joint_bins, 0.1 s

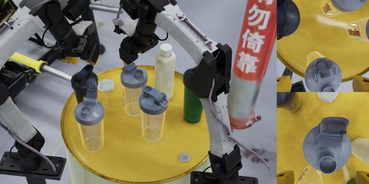R joints 49 112 129 -86 1 -6, 278 7 271, 24 27 -93, 81 -58 4, 59. L joints -38 75 100 -92 5 -26, 181 148 310, 24 -30 -92, -25 -94 24, 59. Camera -702 -127 1043, 72 9 -69, 12 -99 0

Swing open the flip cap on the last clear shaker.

130 120 115 127 128 125 162 128 128 128 128 128 128 162
